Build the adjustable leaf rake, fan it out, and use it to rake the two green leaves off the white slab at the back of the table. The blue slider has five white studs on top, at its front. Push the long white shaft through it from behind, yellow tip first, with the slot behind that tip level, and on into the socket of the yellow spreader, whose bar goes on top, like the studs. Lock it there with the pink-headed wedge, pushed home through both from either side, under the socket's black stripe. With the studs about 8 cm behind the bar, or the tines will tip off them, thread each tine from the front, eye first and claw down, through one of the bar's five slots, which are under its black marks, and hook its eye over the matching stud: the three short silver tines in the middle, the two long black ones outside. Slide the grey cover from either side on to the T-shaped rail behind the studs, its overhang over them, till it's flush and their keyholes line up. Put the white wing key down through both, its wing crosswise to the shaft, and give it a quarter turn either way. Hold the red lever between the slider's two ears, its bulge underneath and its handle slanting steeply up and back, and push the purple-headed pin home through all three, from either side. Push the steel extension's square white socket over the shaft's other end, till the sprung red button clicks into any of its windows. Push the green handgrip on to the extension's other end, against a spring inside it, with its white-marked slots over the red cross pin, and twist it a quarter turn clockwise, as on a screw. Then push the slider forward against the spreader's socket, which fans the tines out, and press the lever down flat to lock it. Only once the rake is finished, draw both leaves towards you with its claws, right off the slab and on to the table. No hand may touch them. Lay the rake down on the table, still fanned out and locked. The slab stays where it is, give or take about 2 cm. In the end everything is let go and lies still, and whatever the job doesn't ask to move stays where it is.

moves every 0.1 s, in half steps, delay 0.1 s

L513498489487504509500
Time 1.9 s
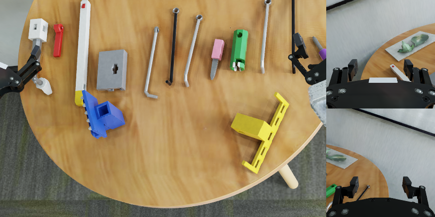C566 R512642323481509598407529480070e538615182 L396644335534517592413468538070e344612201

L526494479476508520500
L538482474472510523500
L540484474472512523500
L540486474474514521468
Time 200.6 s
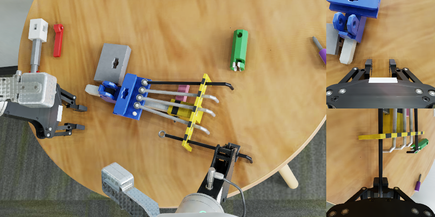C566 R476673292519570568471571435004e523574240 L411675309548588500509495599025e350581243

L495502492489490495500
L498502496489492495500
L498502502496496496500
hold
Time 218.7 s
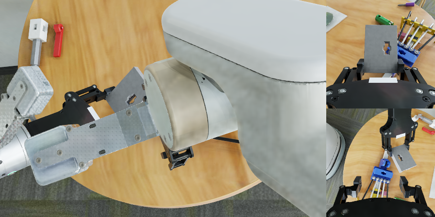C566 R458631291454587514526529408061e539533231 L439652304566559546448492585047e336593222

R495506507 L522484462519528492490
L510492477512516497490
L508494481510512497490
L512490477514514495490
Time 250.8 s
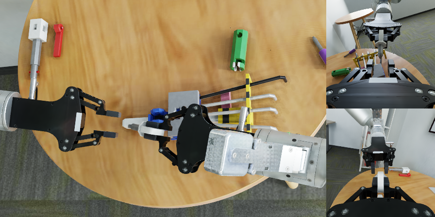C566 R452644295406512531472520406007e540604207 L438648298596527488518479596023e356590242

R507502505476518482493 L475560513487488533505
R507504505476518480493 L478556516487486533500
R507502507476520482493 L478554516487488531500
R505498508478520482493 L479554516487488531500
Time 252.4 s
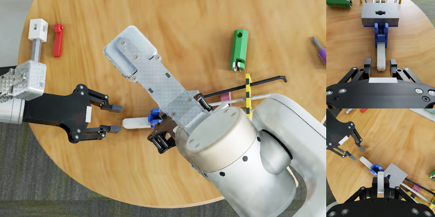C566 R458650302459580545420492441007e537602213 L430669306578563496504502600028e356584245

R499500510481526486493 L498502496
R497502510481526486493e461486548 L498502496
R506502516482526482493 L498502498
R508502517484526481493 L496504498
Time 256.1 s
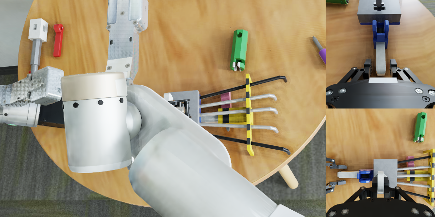C566 R456657305501594534400500502008e516598230 L434674305578563496504501600028e361587246

L510506501
L508504499500500500472
L504502500500500500472
L502502502500500500483
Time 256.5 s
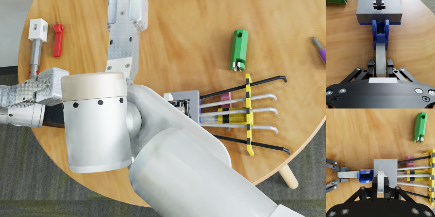C566 R456657305501594534400500502008e516598230 L435675305578563496504501600014e363588246

L502502502500500500487
L502502500500498500487
L502500500500498500487
hold
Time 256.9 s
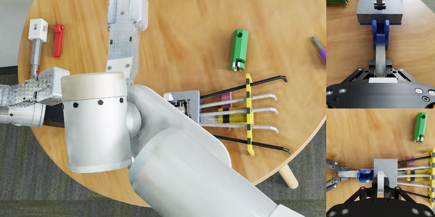C566 R456657305501594534400500502008e516598230 L435675305578563497504501600014e363588246

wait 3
R500502500
R502504500500502498493
R502506498e508476515
R498508498e512470519
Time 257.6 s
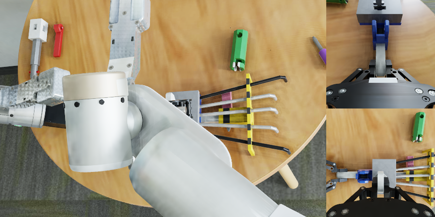C566 R456658304501594533400500504008e517597231 L435675305578563497504501600014e362588246

R504508504
R500514502
R500518500
R500520498e503480512
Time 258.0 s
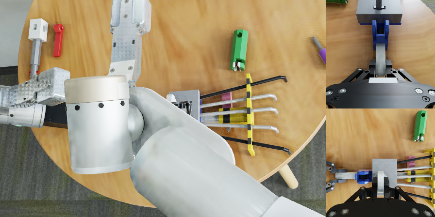C566 R456659306501594535400500503008e518594233 L435675305578563497504501600014e362588246

R500522496e505476514
R504516502
R502510500
R502512500
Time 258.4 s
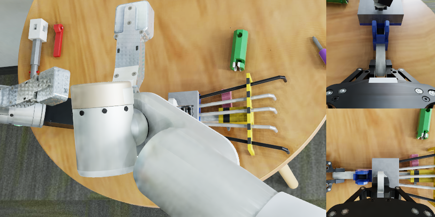C566 R456662305501594534400500503008e519591234 L435675305578563497503501600014e362588246

R500516500e499484510
R500514500e499480512
R502504502
R502506500
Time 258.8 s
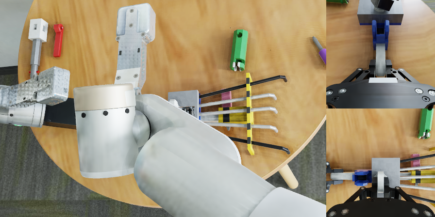C566 R456664305501594534400500503008e519589235 L435675306577563497503501600014e362588246

R502506500
R502506498
R502506498
R502506498
R502506498
R502506498
R502504500498486498493
R502502500496470498493
R502502500496464500493
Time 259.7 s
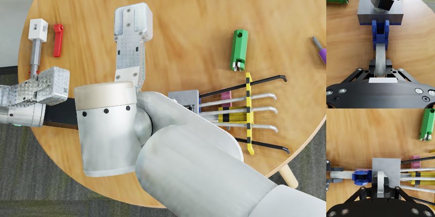C566 R456664305499594533400501493008e520588235 L435675306577563497503501600014e362588246

R502502500498464500493
R502502498500464500493
R502502498500464500493
R502502498500464500493
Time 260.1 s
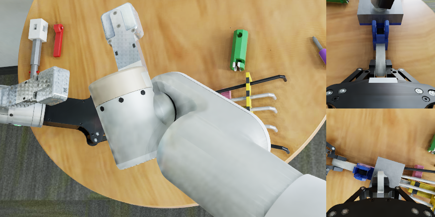C566 R456664305490594531406501467008e523584236 L435675306577563497503501600014e362588246

R502502500498464498493
R504502500498464498493
R504502500500464500493
R504502500500464500493e504452516
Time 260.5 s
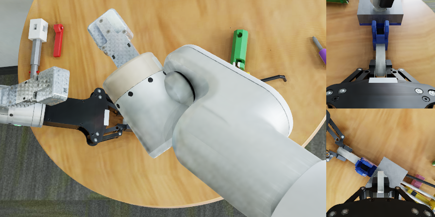C566 R456664306482595527418500443008e525578238 L435675306577563497503501600014e362588246

R504502500500464498493e498448518
R504502500500464496493
R504502500500464498493
R504502502500464498493
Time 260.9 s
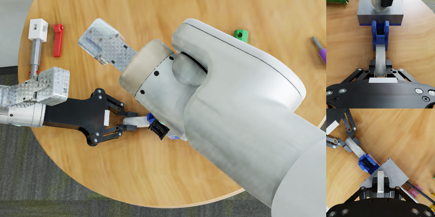C566 R456664305475595521435500424008e525570240 L435675305577563497503501600014e362588246

R504502502500464498493
R502502502500462498493
R502502502500462498493
R502502502500464498493
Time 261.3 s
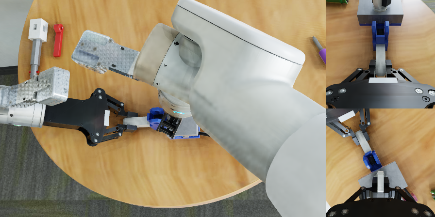C566 R456664306470595514458500409008e522565242 L435675305577563497504501600014e362588246

R502502502500464498493
R502502502500464498493
R502502502500464498493
R502502502500464498493
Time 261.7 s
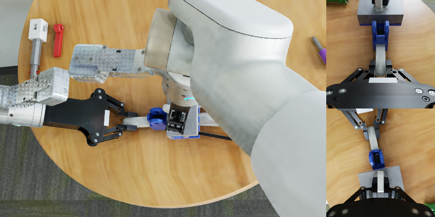C566 R457664306468595505483500401008e517563244 L435675305577563497504501600014e362588246

R500502502500464498493
R500502502500480498493
hold
hold
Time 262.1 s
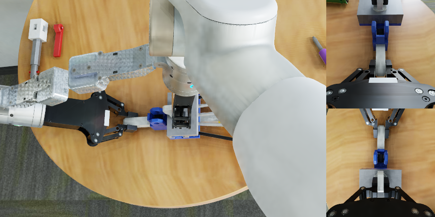C566 R457664306468595500498500400008e513563245 L435675305578563497504501600014e362588246

hold
R500502500500500500514 L498500500500500500514
R502502500500500500512 L498500500500500500512
R502500498500500500510 L498500500500500500510
hold
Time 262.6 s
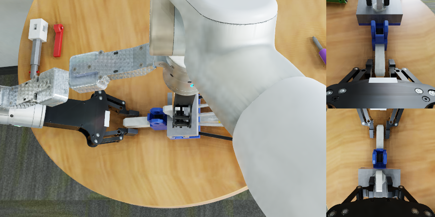C566 R457664306468595501498500400018e513562245 L435675305578563496504501600025e361587246

R510468497 L476476504
R520434500 L456456504
R539448508504514500500 L451460517500486504500
R551482511508528501500 L464476522501476506500
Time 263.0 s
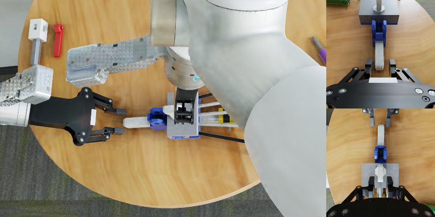C566 R461656308469595503494502400018e519558244 L429670306577564499500501600025e355584244

R559508504508534503500 L474490521501470508500
R559512506508536503500 L476496524499466508500
R559516504507538505500e567524467 L480498522499466506500
R559520504507536507500e565532463 L478496526501464506500
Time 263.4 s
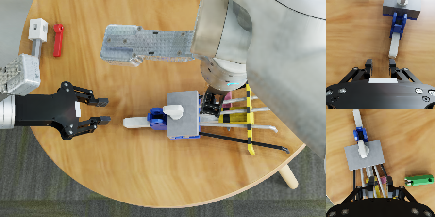C566 R474658311470594518468508406018e531558239 L423669311571569516477501597025e345580241

R559520504507536509508 L476498524501464506500
R557518504507536509508 L478498522500464504500
R559518504509536511505 L478500524502464502500
R559520504509536511500 L478500524502464502500
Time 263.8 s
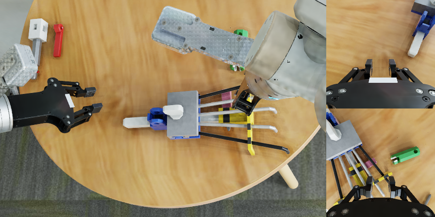C566 R486661314471590533444512418025e542564232 L419670317561571535452499588025e340580237

R559522504507536513500 L476500522502464502500
R557520504508536515500 L476498522502464500500
R559520506510534515500 L476500522504462500500e492522479
R559520506510534515500 L476502524504462500500e496526480
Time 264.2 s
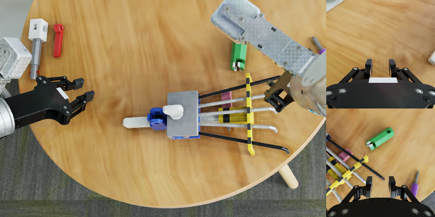C566 R498664316473584547424512436025e549569224 L413670322549570552430496572025e338582234

R559520504510534517500 L478502522504464498500
R559520504510532519500 L476502524506464497500
R561520506508532519500 L480502522506464495500
R563520508510532519500 L480502522508464495500
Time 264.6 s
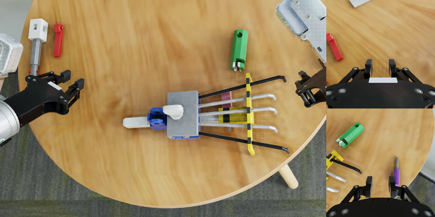C566 R510667318475577559410505456025e554574217 L408671327534568565414495550025e338586231

R538514502505520512500e509526473 L478500524510464495500
R514510495500506504500e505516485 L480502522509464493500
L478502524509464493500
L476504524510466495500
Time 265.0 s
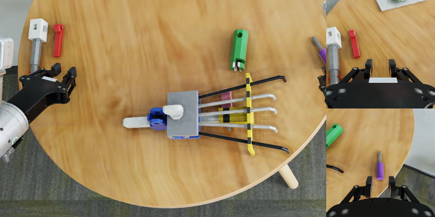C566 R515669319477574564407501464025e555577214 L403671332518561577404496526025e342592230

L478504522510468495500
L480504518509472493500
L483502516508478495500
L489502509504488498500
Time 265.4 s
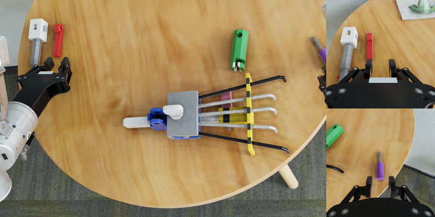C566 R515669319477574563407501464025e555577213 L399671336505555583400498507025e346596230

L491500509504490498500
L487500511506486497500
L487502511506484497500
L487502511506484495500
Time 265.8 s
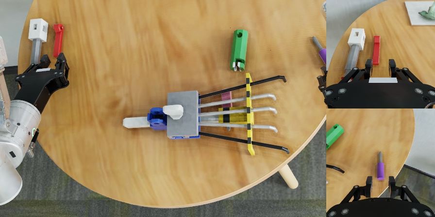C566 R515669319477574563407501464025e555577213 L398671338499552585400500499025e349598231

L487500509506488497500
L492500505502494500500
L496500502
Le503508494
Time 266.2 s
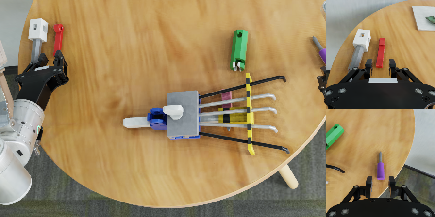C566 R515669319477574563407501464025e555577213 L397671339495551586400501494025e351600230

Le503508494
hold
hold
hold
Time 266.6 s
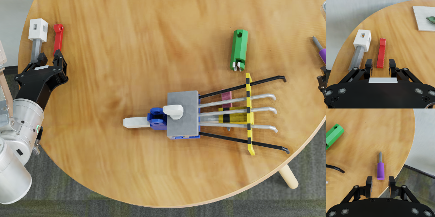C566 R515669319477574563407501464025e555577214 L396671339495551586400501493025e352601230

R499512506 L499508510
R497520512 L500514516
R495522513 L498512518
R495514509 L497506514
R497512506 L497504512
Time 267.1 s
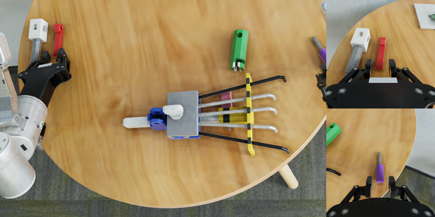C566 R515672321477574564407501464025e553579216 L396674342495551586400501494025e355602231

R495512507 L497504514
R495514509 L498504516502498498500
R497512506 L497502512
R497510506500500500496 L497502510
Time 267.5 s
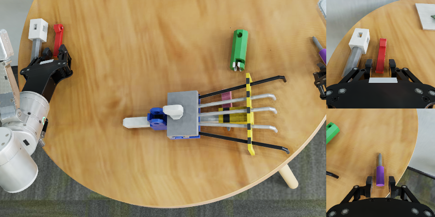C566 R514674323476573564407501464025e551580217 L396676344495551586400501493025e357602232

R497510506 L499502512
R496508502498500500475 L499500508500500500475
R498504500498500500477 L498498504500500500475
R500502500500500500488 L498498502500500500485
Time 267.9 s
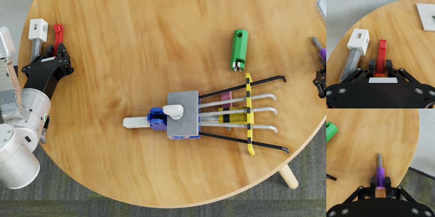C566 R514675323476574563407501464012e550581218 L396676345495551586400501493012e358602232

R500502500500500500489 L498498502500500500489
R500502500500500500489 L498498502500498500489
R500502500500500500489 L496498502500498500489
hold
